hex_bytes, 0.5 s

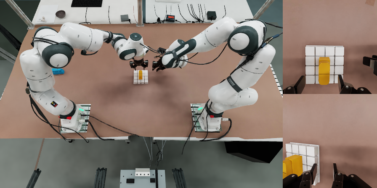R 114 1030 664, -42 91 0, 91 42 0, 37. L -18 977 636, 5 100 2, 100 -6 3, 67. Camera 1109, 0 92 39, 100 1 0

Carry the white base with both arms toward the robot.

6FC6C58BA8008008009628115448E250C7FC822800
